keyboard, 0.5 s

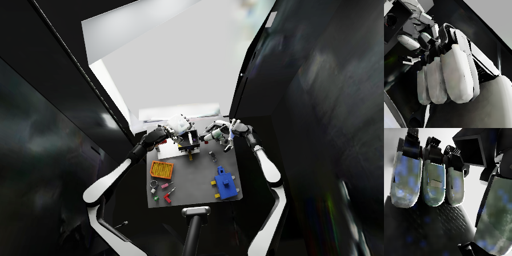R 51 1115 477, -99 -14 -1, 11 -69 -71, 32, tips 47 96 70, 52 41 77, 23 78 2, 36 76 -13, 48 75 -28. L -56 1032 459, 54 83 -15, 60 -26 76, 49, tips 29 -113 67, 35 -42 73, 9 -85 -1, 27 -83 -16, 40 -82 -29. Camera 1189, -2 90 43, 100 2 0

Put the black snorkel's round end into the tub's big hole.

R> a1 f2 s1 x32 L> z6
